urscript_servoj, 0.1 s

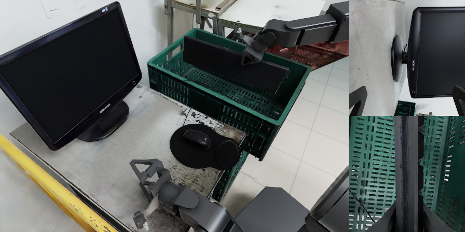R joints -91 45 98 -102 -83 -36 65, 517 -219 139, 41 1 -91, 37 -92 16, 26. L joints -4 -16 26 130 113 52 3, 386 390 112, 96 24 -17, 16 4 99, 99. Camera 101 502 677, 51 -43 -75, -64 -77 0
servoj([-1.5899, 0.7931, 1.7110, -1.7878, -1.4547, -0.6207, 1.1410]) # right
rq_move(189) # right
servoj([-0.0620, -0.2869, 0.4607, 2.2680, 1.9701, 0.9045, 0.0545]) # left
rq_move(2) # left

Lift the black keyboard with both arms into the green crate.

servoj([-1.5629, 0.7697, 1.7196, -1.7914, -1.4533, -0.6753, 1.1278]) # right
rq_move(255) # right
rq_move(1) # left
